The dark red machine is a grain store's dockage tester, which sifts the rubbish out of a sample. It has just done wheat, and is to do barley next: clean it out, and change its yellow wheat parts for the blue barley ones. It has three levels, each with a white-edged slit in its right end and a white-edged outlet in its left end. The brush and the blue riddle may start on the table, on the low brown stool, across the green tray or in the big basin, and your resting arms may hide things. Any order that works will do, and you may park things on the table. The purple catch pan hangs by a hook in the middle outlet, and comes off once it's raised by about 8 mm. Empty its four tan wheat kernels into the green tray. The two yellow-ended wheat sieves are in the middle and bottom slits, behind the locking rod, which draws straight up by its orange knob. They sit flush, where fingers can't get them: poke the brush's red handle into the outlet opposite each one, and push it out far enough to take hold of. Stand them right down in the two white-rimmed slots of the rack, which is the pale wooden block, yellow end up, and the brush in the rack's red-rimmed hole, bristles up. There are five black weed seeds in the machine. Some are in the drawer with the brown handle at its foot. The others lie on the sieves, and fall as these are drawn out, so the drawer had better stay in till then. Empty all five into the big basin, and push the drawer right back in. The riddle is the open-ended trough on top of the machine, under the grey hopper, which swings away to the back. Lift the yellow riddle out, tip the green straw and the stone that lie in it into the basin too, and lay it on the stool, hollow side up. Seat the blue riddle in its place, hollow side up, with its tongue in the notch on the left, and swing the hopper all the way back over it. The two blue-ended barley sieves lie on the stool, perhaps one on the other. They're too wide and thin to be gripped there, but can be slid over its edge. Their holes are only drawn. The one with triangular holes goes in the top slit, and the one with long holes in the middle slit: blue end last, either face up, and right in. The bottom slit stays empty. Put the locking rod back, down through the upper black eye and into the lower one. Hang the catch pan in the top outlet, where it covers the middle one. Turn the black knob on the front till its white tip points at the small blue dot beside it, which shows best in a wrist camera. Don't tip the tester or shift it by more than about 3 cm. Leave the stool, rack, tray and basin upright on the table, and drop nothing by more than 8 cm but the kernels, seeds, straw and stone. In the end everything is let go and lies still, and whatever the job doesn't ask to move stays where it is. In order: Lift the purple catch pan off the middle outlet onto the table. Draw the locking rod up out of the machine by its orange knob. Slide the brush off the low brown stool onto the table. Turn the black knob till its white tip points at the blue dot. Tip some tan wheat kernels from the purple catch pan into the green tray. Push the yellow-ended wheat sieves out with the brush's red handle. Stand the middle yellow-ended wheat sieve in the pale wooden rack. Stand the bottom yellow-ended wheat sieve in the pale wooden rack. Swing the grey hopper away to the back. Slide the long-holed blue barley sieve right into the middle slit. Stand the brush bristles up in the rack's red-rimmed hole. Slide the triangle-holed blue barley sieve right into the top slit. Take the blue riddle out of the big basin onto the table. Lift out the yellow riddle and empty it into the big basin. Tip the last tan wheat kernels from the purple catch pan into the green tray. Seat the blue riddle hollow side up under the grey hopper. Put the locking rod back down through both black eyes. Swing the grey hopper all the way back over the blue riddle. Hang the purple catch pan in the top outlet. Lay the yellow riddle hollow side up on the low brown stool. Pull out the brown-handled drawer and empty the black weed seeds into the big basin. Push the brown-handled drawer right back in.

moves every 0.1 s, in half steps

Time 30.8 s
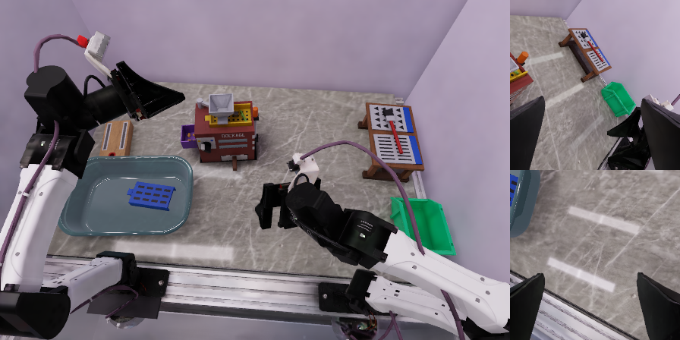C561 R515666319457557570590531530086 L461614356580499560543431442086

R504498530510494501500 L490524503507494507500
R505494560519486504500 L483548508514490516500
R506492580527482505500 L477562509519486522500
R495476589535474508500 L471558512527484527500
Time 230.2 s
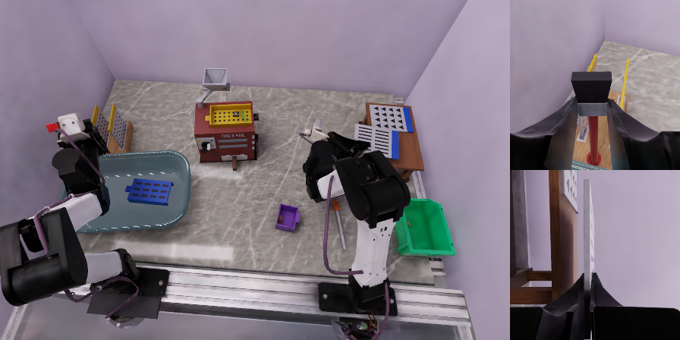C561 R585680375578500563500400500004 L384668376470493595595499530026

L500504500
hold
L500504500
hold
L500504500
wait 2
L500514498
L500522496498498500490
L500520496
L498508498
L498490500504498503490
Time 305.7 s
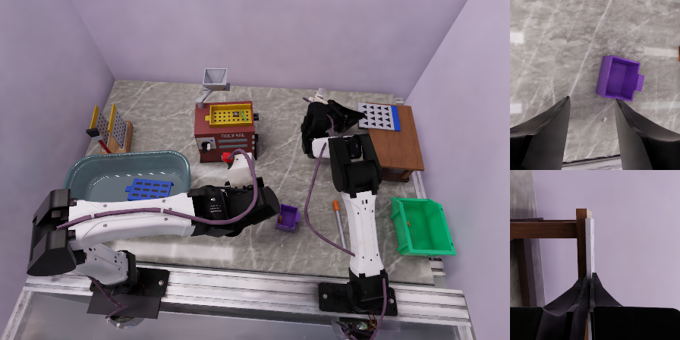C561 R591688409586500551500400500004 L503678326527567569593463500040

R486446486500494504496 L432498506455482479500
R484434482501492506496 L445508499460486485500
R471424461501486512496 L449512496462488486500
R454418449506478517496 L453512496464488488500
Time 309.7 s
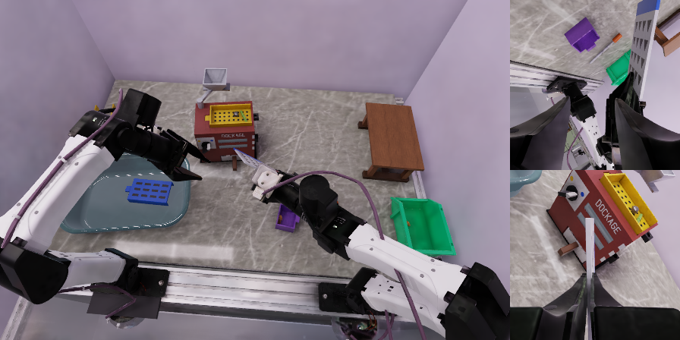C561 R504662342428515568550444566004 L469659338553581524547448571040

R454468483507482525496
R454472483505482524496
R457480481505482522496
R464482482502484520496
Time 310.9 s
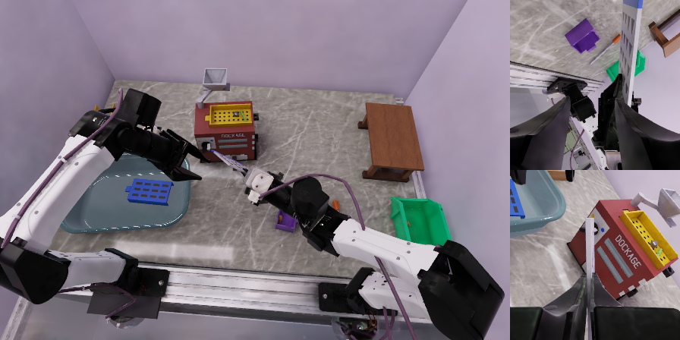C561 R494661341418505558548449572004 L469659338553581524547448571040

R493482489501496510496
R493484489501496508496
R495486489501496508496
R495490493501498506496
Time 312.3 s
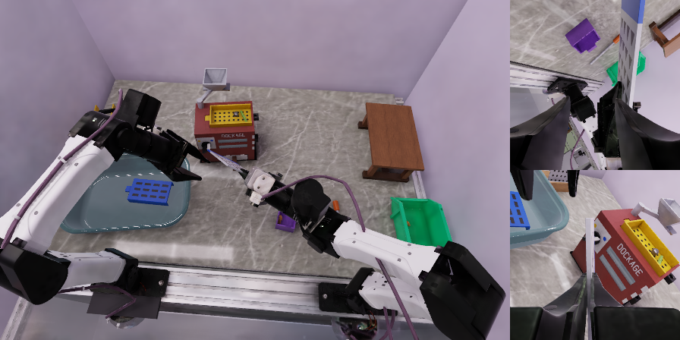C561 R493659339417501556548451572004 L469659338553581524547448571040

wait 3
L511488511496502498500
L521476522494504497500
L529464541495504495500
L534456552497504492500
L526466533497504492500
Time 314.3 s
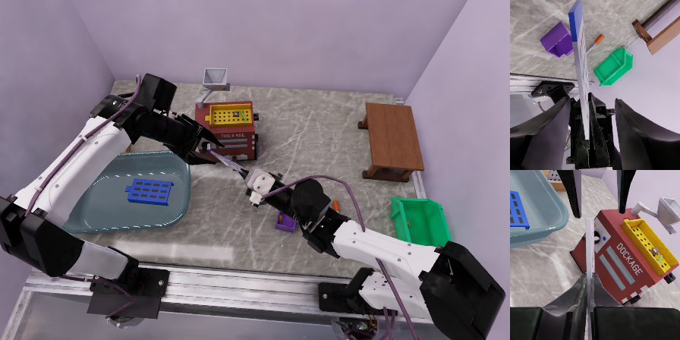C561 R493659339417501556549451572004 L477657348557578525547445569040

L518534498492500503500
L518532496492500503500
L516528498492498503500
L514524498492498503500
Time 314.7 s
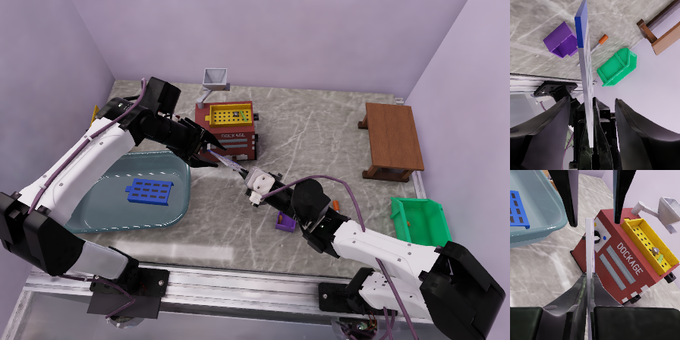C561 R493659339417501556549451572004 L478659348557579523548446569040

L512518501494498503500
L510518501494498503500
L510516501494498501500
L510516499
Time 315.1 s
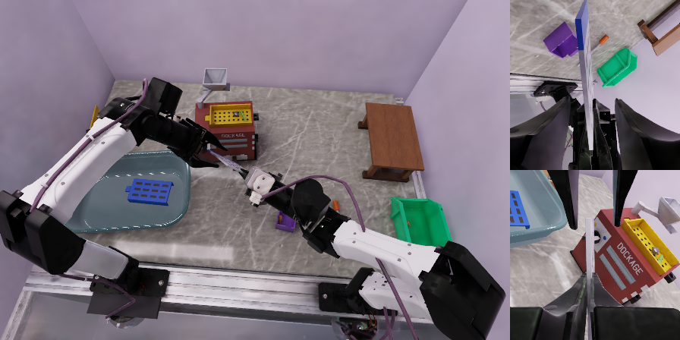C561 R493659339417501556549451572004 L479660348556579522548447570040

L508514499
L504510500
L502504500
hold
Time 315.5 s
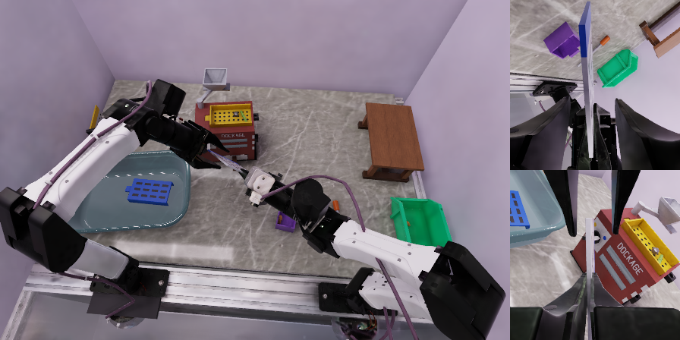C561 R493659339417501556549451572004 L480662348556580521547448571040

hold
hold
hold
hold
L496500498502500502460
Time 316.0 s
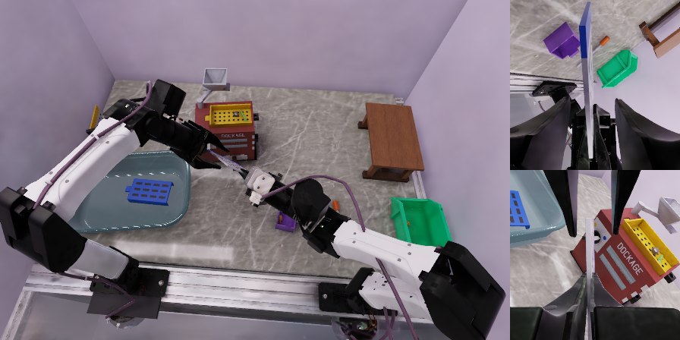C561 R493659339417501556549451572004 L480662348556580521547448572034

L494502499500498502460
L494502497502498500474
L496498498
L496498498
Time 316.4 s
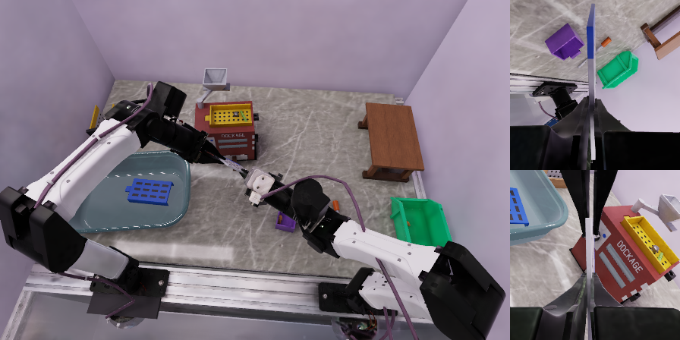C561 R494660339418502557549451572004 L480663348556580521547449572004

R498496500 L494492499
R498494500 L494490499
R498494500 L494490499
R498494500 L494490499
R500494500 L496490500
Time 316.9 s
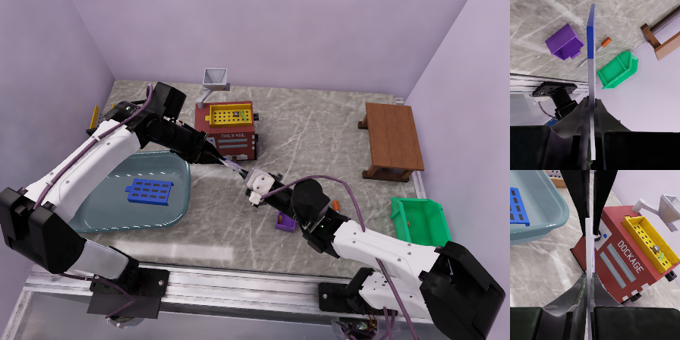C561 R494660339418502556548451572004 L480663347556580521546449572004

R500494502 L498492500
L500492500
L500494500
L500496500
L500496500
L502496498
L502496498
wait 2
R500500502500500500536
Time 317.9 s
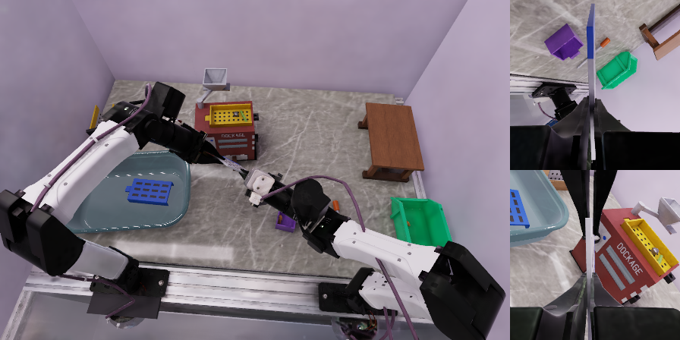C561 R493659339417501556548450572006 L479663347555580522546448572004

R500500500500500500536
R500502500500500500531
R500506500
R502510500
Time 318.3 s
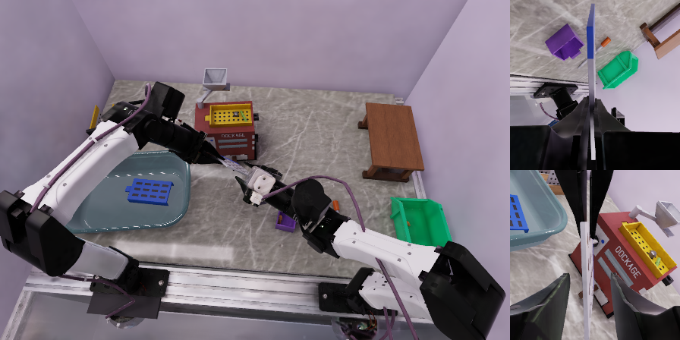C561 R493658339417499556549451572038 L479662347556580522547448571004

R500510500
R500510500
R500510500
R500510500
R522494483496498497500
R542480467494498497500
R557466453492496499500
R544442466482490504500
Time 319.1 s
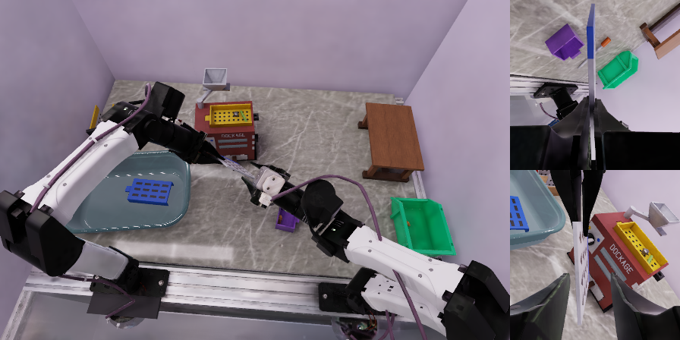C561 R499652335417498556550451572038 L479662347556580522547448571004

R521446489468482502500
R499468508461480497500
R488470514456472499500 L500500498510510497497
R485478508450466504500 L500500496522520495497
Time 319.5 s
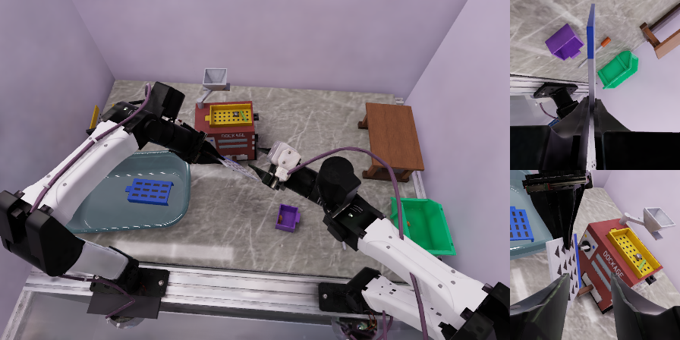C561 R501642339414502551546462580038 L479662347556580522548447570004

R483490508444462505500 L501500492533530492497
R485490510443462509500 L501502490543536491497
R482496504443458511500 L499504490547540488497
R482500500443458511500 L499502494549540488497
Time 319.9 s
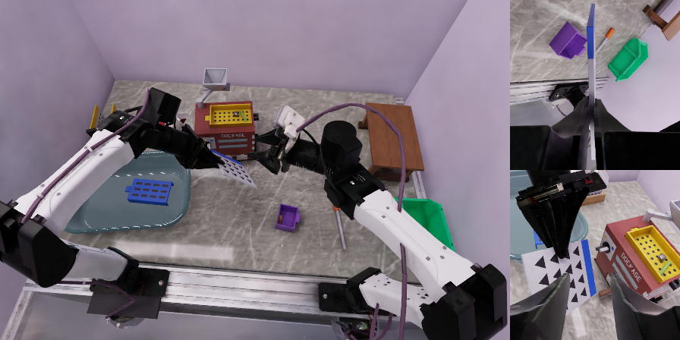C561 R500641346408509538537485592038 L479662344563574525554436554004

R484498500443456513500 L500502498551540488497
R486494500445458513500 L500502500551540488497
R486496500445458513500 L500500498553542488497
R486500502447460512500 L500500498553542486497
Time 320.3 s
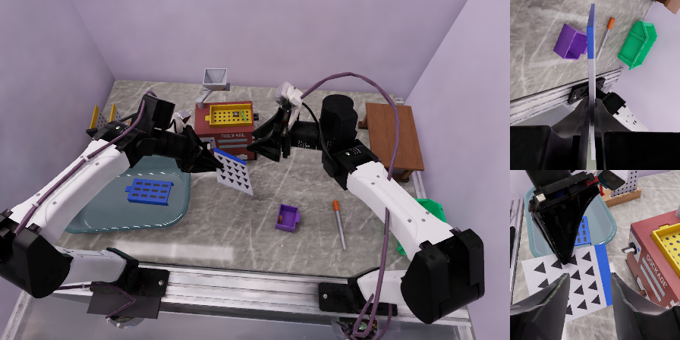C561 R499642351403510520522511597038 L479663343571565527558425531004

R488518503445460513500 L500500496555542485497
R491532505447460512500 L500500496555542485497
R493544505453464514500 L502498496551538488497
R492542503463468512500 L502496500545534489497
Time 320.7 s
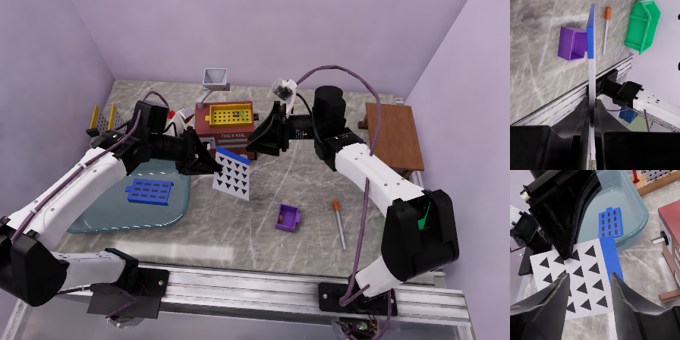C561 R497651355400508503506539592038 L479663341579556526557418505004

R496532498473474511500 L500498500539528491497
R498524496481478510500 L498500500533524492497
R499510492489482507500 L498504500525516493497
R501504490495488505500 L498502498529522492497
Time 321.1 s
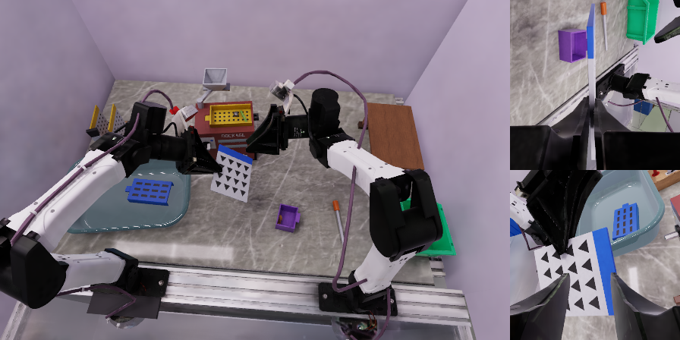C561 R496655356400503494497548587038 L479662341583551525554417490004

R501500488498492502500 L497504494537528490497
R501498490 L497504492545534489497
R501502492 L497506490549538486497
R501504492 L497502490553540486497
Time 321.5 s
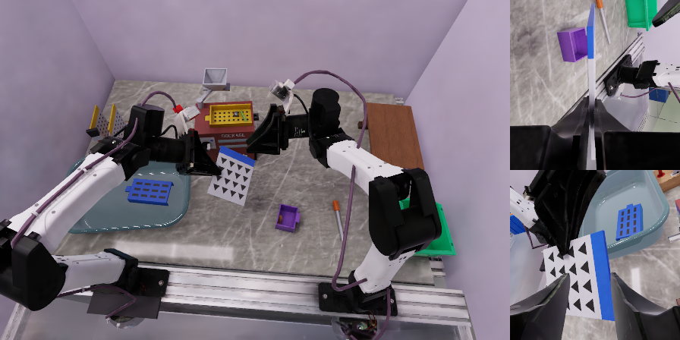C561 R496655356400502492494548588038 L479663340587544520548417471004

R501504494 L499500490555542485497
R499504494 L497500488555542485497
R500504496 L498500486555542485497
R500504498 L496504486553542486497
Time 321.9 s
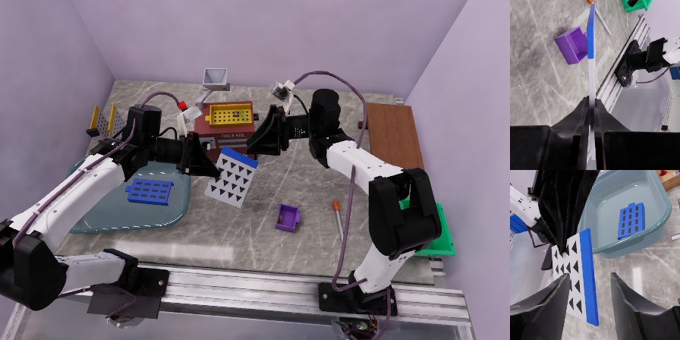C561 R497655355400502491494548587038 L479662338593535513537424447004

L496506486553542486497
L496508484551542486497
L496512484551542486497
L496516484549542486497
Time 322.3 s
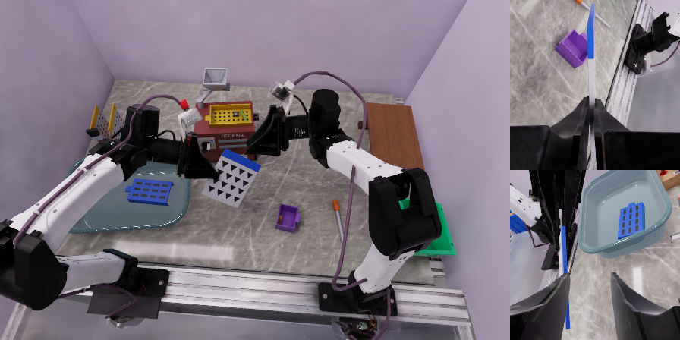C561 R497655355400502491494548587038 L479661337596528503521438424004

L496518484545542487497
L495518489531530490497
L495512493519520492497
L498502498511512493497
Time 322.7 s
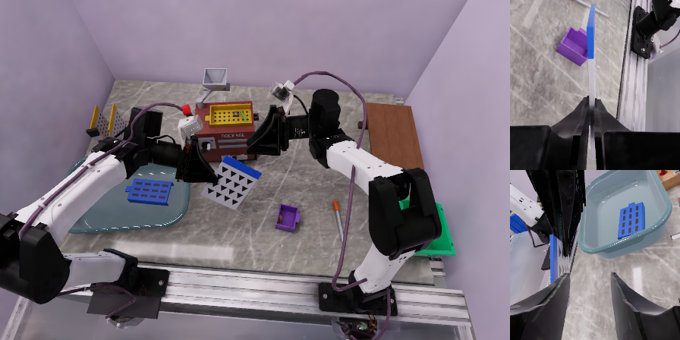C561 R497655355400502491494548587038 L479663335597525495509449414004

L498500500505508493497
L498500500502506496497
L498502500500504496497
hold
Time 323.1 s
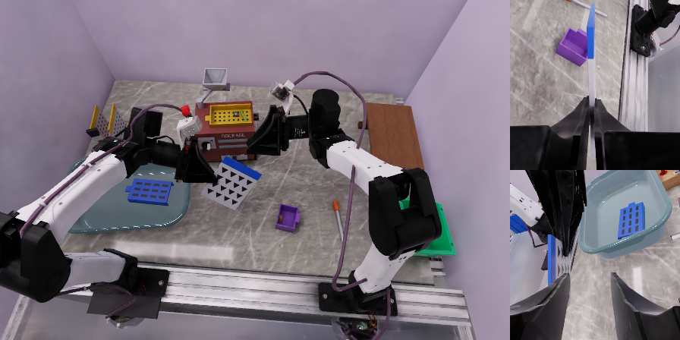C561 R497655355400502491494548587038 L479663335597524493506450413004

hold
hold
hold
hold
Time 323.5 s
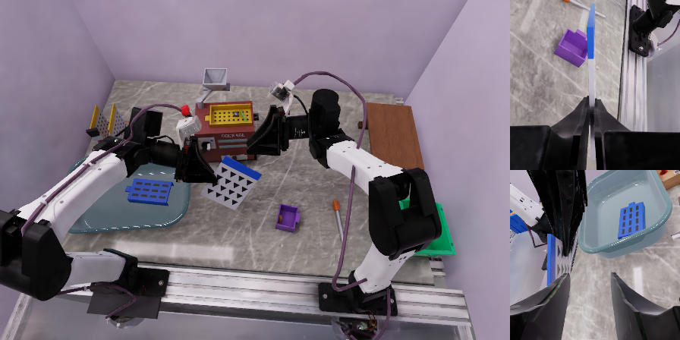C561 R497655355400502491494549587038 L479663335597523492505450413004

hold
R501492478496498498500
R503486455491494495500
R503464441498494496500
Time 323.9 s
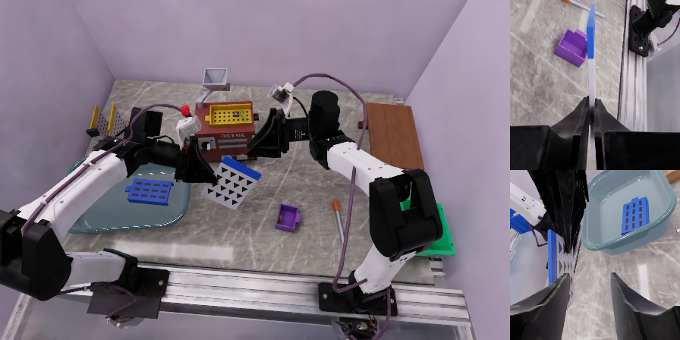C561 R497656353400504491494553585038 L479663335597523492505450413004

R502438433508492499500
R500442450514494502500
R500464470512496503500
R501490488506496501500
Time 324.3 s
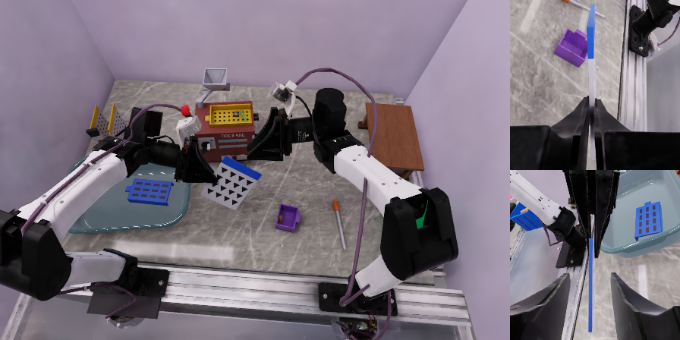C561 R497648346401504489492549587038 L479663335597523492505450413004

R500504496
R487510493504500502500
R477518491510502503500
R468528486510502503500
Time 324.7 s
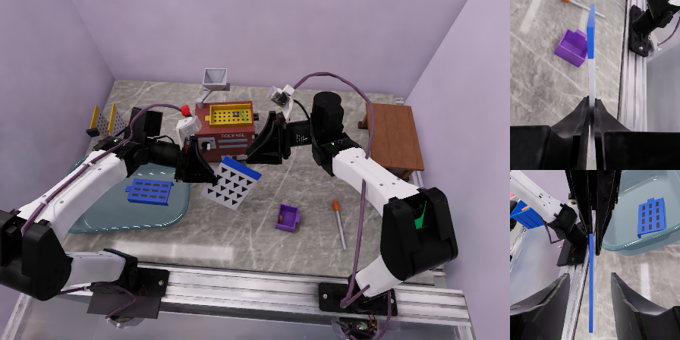C561 R496651344401504488491550586038 L479663335597523492505450413004

R466524486511504505500
R475514495511506505500
R482510498509504505500
R486506500506504503500
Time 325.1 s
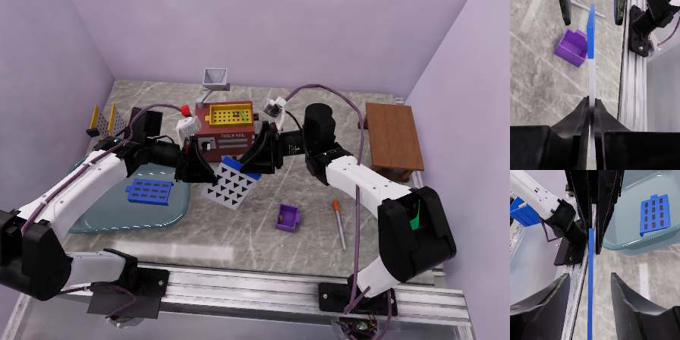C561 R492655341401504487491548587038 L479663335597523492505450413004

R486506498
R485508496502502502500
R487508495
R490508497502502502500
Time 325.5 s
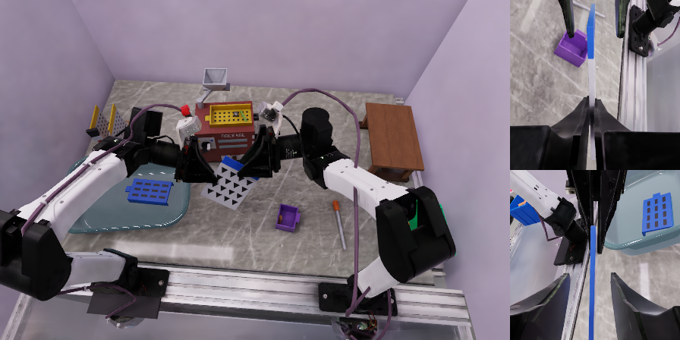C561 R491657340401504487491549587038 L479663335597523492505450413004

R490510497500502500500
R490506501
R492500503
R495500505
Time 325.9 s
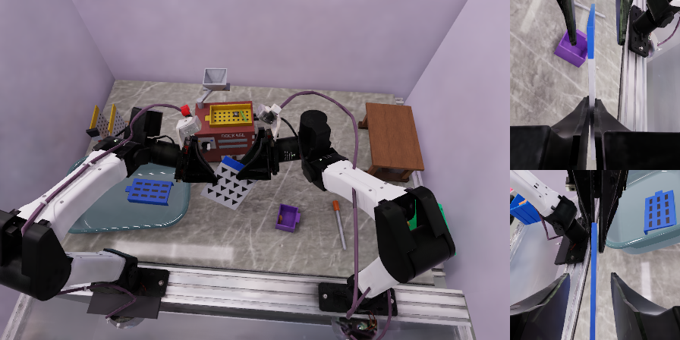C561 R490658339401504487490549586038 L479663335597523492505450413004

R495500507
R495500507
R495500507
R497500504
R497500504
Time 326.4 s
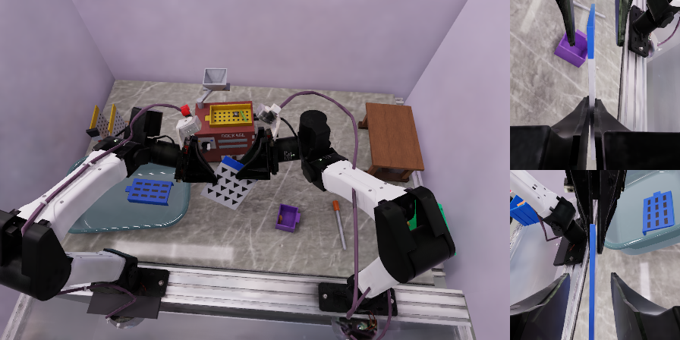C561 R490658339401504488491549587038 L479663335597523492505450413004

R498500504
hold
hold
hold
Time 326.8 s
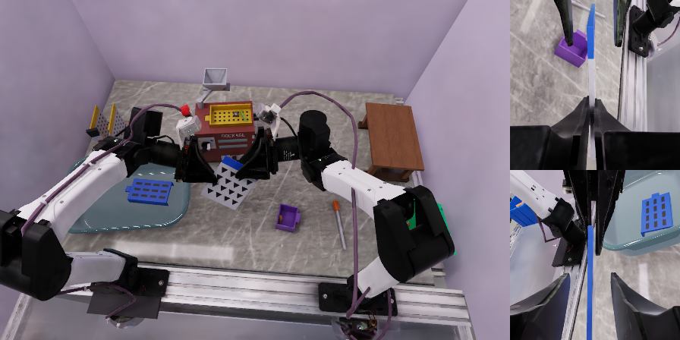C561 R490658340401504488491549587038 L479663335597523492505450413004

hold
hold
R500500500500498500461
R500500500500498500461
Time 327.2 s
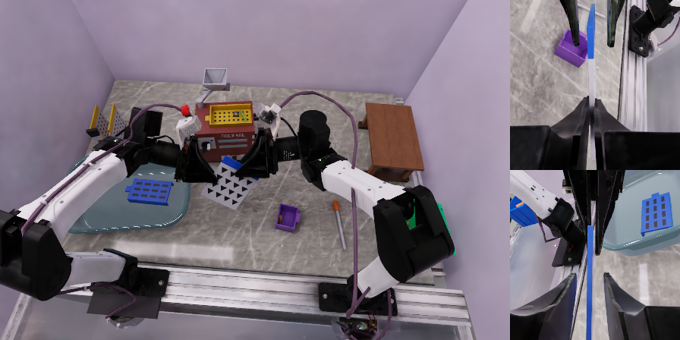C561 R490658340401504488492549587015 L479663335597523492505450413004

R500500500500498500474
hold
R500496498
R500496498
R500496498
R500496498
R500496498
R500496498
R500496498
R500496498
R500496498
R500496498
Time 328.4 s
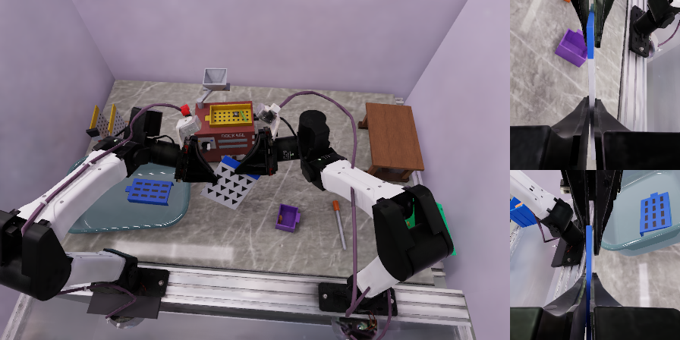C561 R490658340401504488492549587004 L478663335597523493506450414004

R502496498
R502498498
R502498498
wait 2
L500500498502502500540
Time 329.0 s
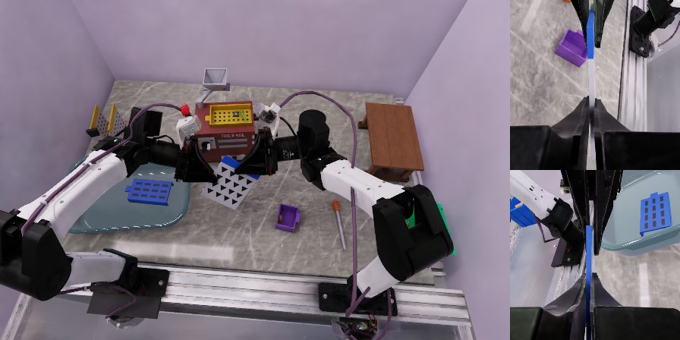C561 R490658340401504488492549587004 L478663335597523493506450414006

L500500498502502500540
L500500498502502500540
R499500506 L500500498500502500540
R497500508502508500496 L500500498498500500540
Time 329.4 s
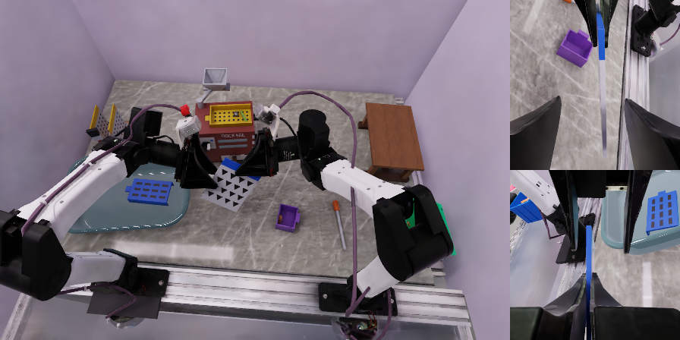C561 R490658338401504485488549586004 L478663335597523493505452413069

R497500510502508500496 L500498498496500500529
R499500508502508500496 L500498498496500500506
R499500506
R498500504
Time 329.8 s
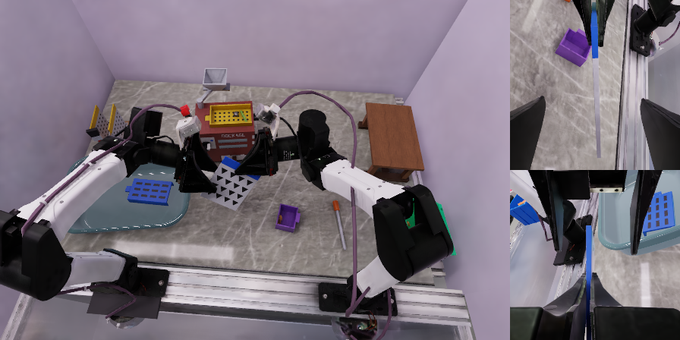C561 R490658339401504487491549587004 L478663335597524492505451413085

hold
hold
R502498496
R502498496
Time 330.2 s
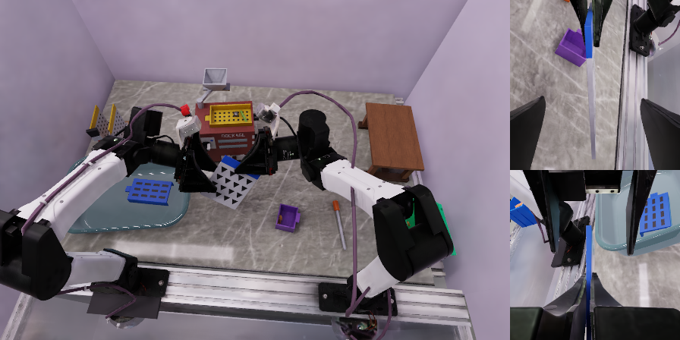C561 R490658340401504488492549587004 L478663335597524492505451413085

R501498494 L472496503500500502500
R501498494 L442492505502502504500
R501498494 L424490507505502505500
R502500496 L420514502508508517500
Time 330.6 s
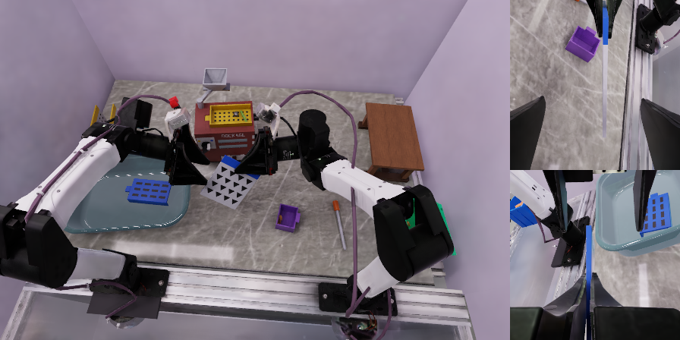C561 R490658340401504488492549587004 L471660339597526495508453412085

R502500496 L426538487512518529500
R530500498496500500496 L437548479512522533500
R560498499494502501496 L437554481514520537500
R587494502492504503496 L439552481517518538500
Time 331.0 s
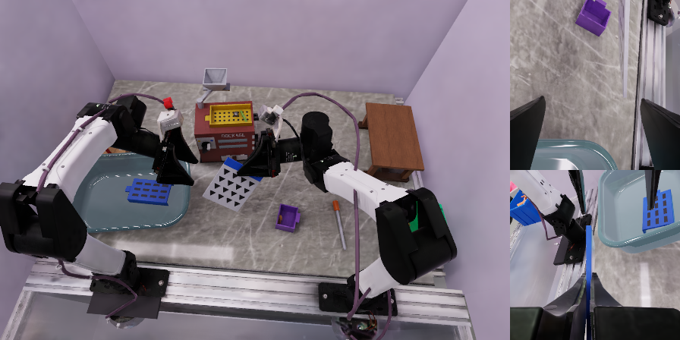C561 R493658339401504489492550587004 L463665340593536490506459409085

R594496525485512506496 L434550488517518542500
R584500542477516509496 L431552494519520544500
R559506541475512509496 L437548497515516539500
R551512552469514512496 L433552498515518541500
